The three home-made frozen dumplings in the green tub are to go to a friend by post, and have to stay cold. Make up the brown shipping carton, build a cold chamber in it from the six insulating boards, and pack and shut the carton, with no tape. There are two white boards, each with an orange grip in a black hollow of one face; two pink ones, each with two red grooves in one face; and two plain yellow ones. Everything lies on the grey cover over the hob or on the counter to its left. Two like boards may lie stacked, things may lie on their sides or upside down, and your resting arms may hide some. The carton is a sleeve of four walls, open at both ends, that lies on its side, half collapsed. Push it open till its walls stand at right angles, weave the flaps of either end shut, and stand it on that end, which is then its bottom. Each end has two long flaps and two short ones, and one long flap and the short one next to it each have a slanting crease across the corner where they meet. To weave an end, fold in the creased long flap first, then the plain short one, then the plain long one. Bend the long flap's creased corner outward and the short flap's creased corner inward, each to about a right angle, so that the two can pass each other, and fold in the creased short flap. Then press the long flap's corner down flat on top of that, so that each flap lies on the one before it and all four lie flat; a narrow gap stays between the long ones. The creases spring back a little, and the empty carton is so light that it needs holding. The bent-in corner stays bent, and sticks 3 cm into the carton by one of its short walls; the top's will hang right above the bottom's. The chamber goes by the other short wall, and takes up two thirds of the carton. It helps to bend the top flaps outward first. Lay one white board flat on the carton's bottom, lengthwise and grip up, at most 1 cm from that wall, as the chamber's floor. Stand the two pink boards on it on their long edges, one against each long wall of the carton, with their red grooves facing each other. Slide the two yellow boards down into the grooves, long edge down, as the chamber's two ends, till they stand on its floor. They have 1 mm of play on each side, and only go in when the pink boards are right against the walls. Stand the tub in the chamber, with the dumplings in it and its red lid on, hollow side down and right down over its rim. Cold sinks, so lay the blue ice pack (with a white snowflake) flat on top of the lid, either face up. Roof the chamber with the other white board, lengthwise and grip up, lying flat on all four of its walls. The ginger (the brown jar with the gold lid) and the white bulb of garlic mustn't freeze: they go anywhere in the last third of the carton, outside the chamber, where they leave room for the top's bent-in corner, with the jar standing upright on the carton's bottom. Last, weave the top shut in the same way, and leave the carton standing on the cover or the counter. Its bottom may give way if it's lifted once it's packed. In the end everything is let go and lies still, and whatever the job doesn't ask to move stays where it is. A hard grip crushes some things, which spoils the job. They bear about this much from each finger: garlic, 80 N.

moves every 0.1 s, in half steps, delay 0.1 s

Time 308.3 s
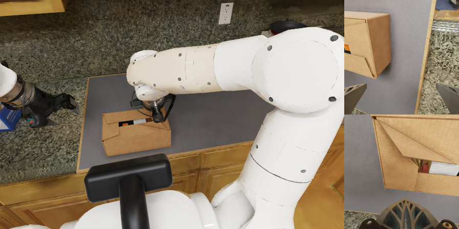C544 R483631398496583556403510478000e545540313 L413628379524589537409534478084e373580277

R514500438e531498473
R512508440
R515514436
R511514447
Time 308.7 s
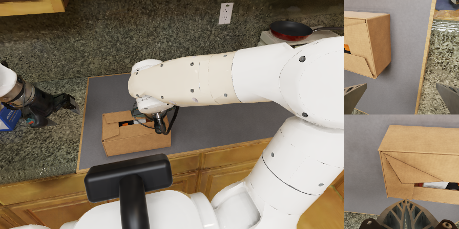C544 R486631386496583556403510478000e551539307 L413628379524589537409534478084e373580277

R507534474
R503556493
R503554493
R506530511
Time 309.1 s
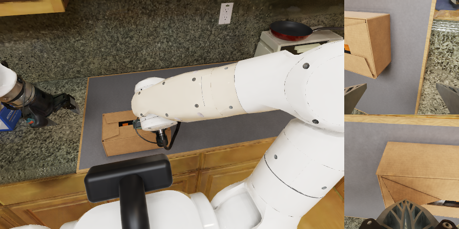C544 R487638381495582557403509478000e552539306 L413628379524589537409534478084e373580277

R508512531
R507506523
R504508520
R504508522
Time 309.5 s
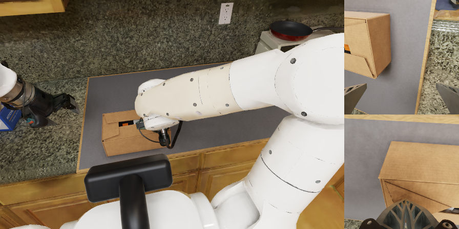C544 R488640385496582556403511478000e550539309 L413628379524589537409534478084e373580277

R504510522
R503506514
R502508510
R500510508
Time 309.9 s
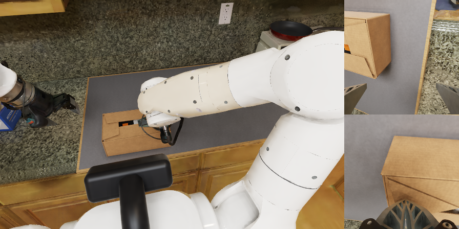C544 R489642389496582556403511478000e550540312 L413628379524589537409534478084e373580277

R500514508
R502514508e500508518
R502514508
R501510506
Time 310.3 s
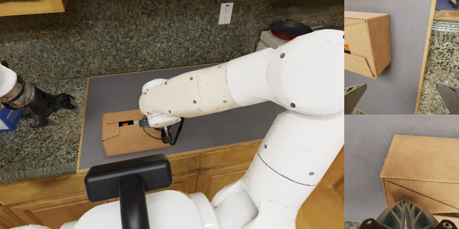C544 R490644390496583556403510478000e550541314 L413628379524589537409534478084e373580277

R501504504
hold
hold
hold
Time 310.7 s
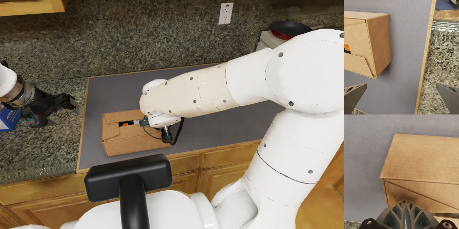C544 R490645391496582556403510478000e550541315 L413628379524589537409534478084e373580277

hold
R500506500
R500510500
R500512498
R500514498
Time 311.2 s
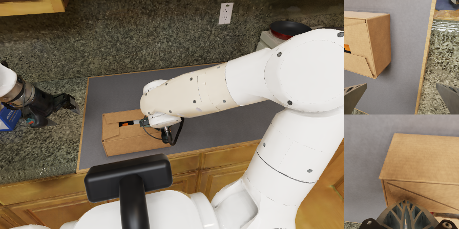C544 R490645391496582557403510478000e550542315 L413628379524589537409534478084e373580277

R501514496
R501516496
R501518494
R502522491
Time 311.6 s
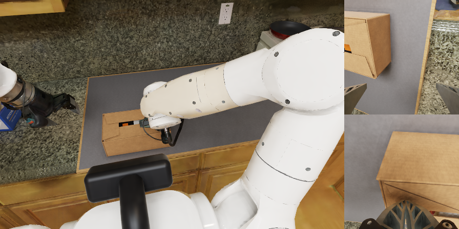C544 R489646392495582558403510479000e550542316 L413628379524589537409534478084e373580277

R500500500500500500500
R500500500
hold
R502504498
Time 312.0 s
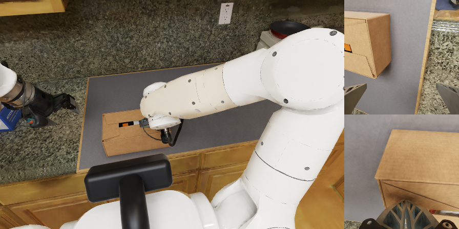C544 R489646393495581558403509478000e549542316 L413628379524589537409534478084e373580277

R502504498
R501464496500500500540
R501426494500500500540
R498410488502500502540
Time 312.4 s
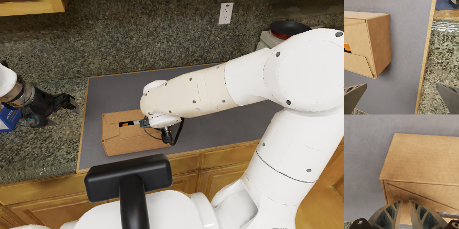C544 R490643391496582556403510478021e550541314 L413628379524589537409534478084e373580277

R500418480502500502540
R504434469502500500540
R503442467502502500526
R502448463500500500510
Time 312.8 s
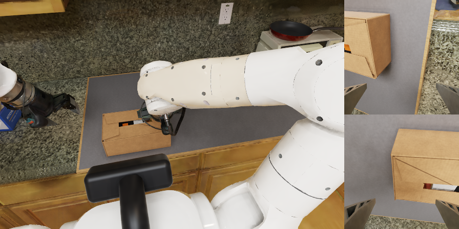C544 R490629386496583556403510478079e556540305 L413628379524589537409534478084e373580277

R504448460e527502464
R503466477
R500486492
hold
